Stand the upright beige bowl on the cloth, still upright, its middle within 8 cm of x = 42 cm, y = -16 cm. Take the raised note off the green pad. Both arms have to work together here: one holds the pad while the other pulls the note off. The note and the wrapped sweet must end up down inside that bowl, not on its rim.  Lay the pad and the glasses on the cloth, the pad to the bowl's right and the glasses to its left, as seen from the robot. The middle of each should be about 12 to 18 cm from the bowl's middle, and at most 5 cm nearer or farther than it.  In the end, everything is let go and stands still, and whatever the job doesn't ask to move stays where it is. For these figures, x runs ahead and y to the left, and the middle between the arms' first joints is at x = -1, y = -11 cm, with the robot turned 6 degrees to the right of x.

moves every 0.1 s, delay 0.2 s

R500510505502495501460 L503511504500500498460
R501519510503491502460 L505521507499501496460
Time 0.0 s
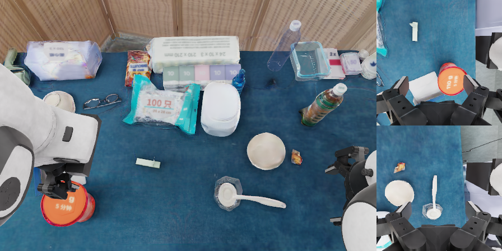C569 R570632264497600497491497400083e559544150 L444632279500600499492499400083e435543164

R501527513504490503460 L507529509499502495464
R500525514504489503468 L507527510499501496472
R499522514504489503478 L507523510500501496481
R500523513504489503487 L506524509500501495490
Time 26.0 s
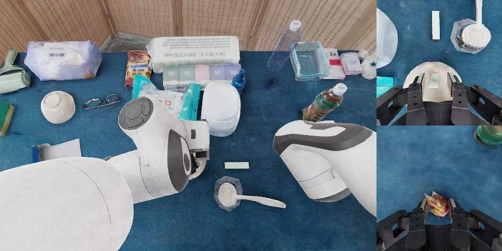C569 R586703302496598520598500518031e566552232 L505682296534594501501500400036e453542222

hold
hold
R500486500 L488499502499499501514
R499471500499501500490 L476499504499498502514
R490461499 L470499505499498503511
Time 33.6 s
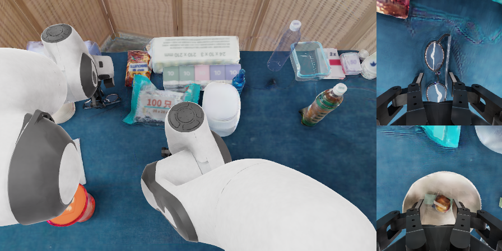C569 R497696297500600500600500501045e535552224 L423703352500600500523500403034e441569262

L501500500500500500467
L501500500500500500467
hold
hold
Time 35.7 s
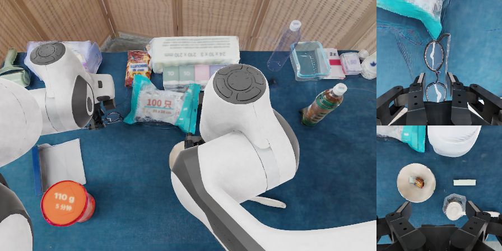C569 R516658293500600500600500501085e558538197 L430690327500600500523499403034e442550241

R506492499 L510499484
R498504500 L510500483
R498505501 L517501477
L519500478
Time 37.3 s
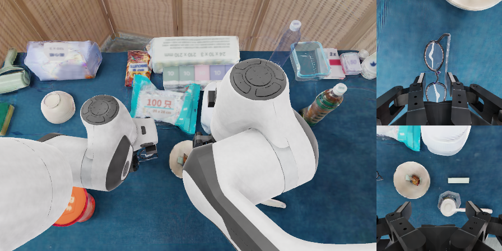C569 R520654293500600500600500501085e560537195 L458693299500600500523500403034e447543228

L507508496
L502506501
L500507502
L501510501
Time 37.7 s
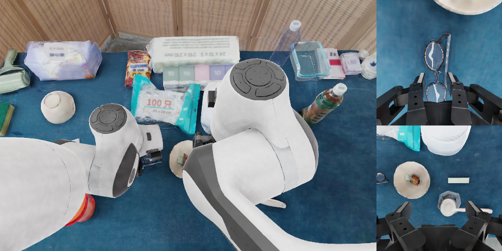C569 R520655293500600500600500501085e560537195 L461698297500600500523500403034e449545231

L502509501
L501506501
L501507501
L501508501
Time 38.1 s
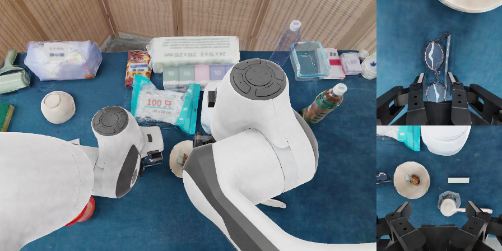C569 R520655293500600500600500501085e560537195 L461701296500600500523500403034e451546233

L501505501501500500521
L500501502501500500521
L500500501500500500521
L500500501500500500514
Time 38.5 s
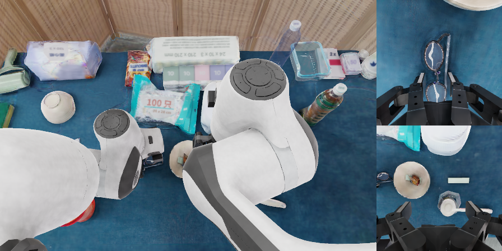C569 R520655293500600500600500501085e560537195 L461703296500600500523500403040e451547235

L500500501500500500505
hold
hold
hold
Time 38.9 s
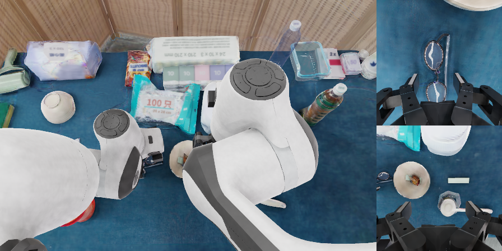C569 R520655293500600500600500501085e560537195 L461703297500600500523500403054e450546233

hold
L500486500
L500473500
L497455499500500500531
L493449497499500500531
L486450497499500500528
L482451499500500500519
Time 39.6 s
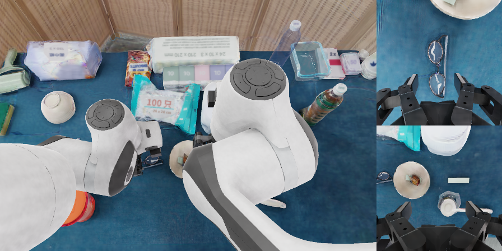C569 R520655293500600500600500501085e560537195 L460685297500600500523500403070e443540219

L478454499500500501511
L478454498
L488473498
L497492499
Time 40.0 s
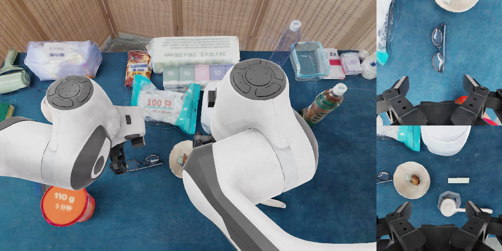C569 R520655293500600500600500501085e560537195 L451666297500600500523500403085e435537205

L502506498
L501503500
hold
hold
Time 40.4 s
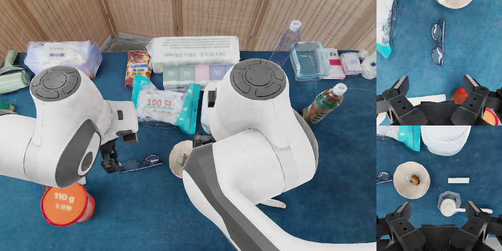C569 R520655293500600500600500501085e560537195 L451666297500600500523500403085e433537201

hold
hold
hold
hold
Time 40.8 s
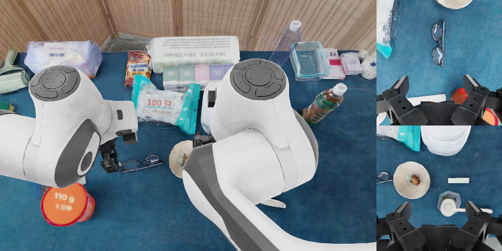C569 R520655293500600500600500501085e560537195 L451665297500600500523500403085e433537201

hold
hold
hold
hold
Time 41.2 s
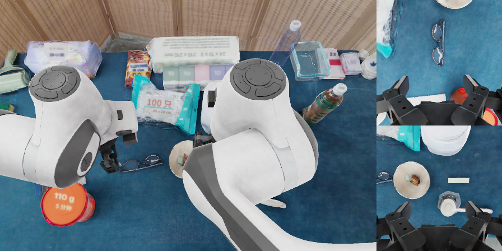C569 R520655293500600500600500501085e560537195 L451665296500600500523500403085e433537200

hold
hold
hold
hold
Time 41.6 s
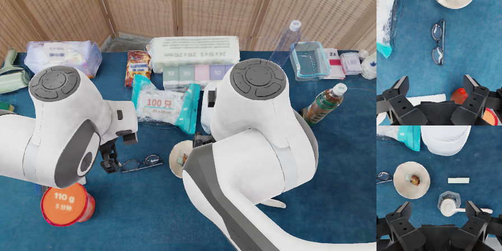C569 R520655293500600500600500501085e560537195 L451665296500600500523500403085e433537200

done
